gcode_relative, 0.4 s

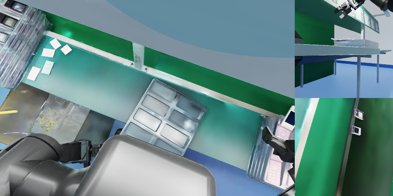R 356 -407 261, 77 21 -60, 26 -96 0, 107. L 49 133 17, 44 -90 0, -1 0 -100, 18. Camera 162 23 850, 20 8 -98, 36 -93 0

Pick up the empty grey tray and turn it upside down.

T2 G91 G1 X14.1 Y53.5 Z0.9 A0.0 B0.2 C-7.6 S0.0
